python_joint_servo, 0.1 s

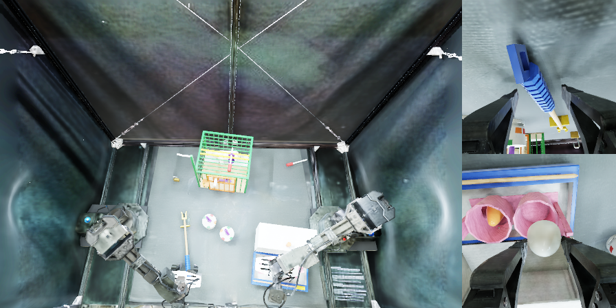R joints 29 -1 19 0 69 -52, -165 -169 137, -1 2 -100, 13 99 2, 37. L joints -42 20 19 21 67 40, -162 171 21, 42 -4 -91, 7 100 -1, 50. Camera -216 10 1234, 44 -1 -90, 1 -100 2
right.servo_j([0.505, -0.013, 0.329, -0.006, 1.212, -0.912])
right.gripper.move(0.037)
left.servo_j([-0.738, 0.358, 0.334, 0.364, 1.161, 0.691])
left.gripper.move(0.050)

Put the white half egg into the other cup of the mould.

right.servo_j([0.507, 0.009, 0.343, -0.009, 1.209, -0.917])
right.gripper.move(0.032)
